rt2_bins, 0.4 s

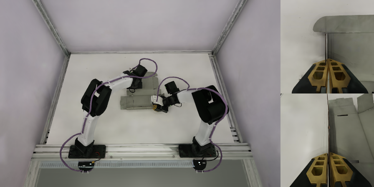R 265 -80 15, -2 69 -72, 100 3 -1, 1. L 422 52 48, 46 5 -89, 3 -100 -4, 1. Camera -157 11 955, 49 0 -87, -1 -100 0

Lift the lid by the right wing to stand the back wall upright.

0 128 128 128 128 128 128 255 119 129 128 126 151 130 255
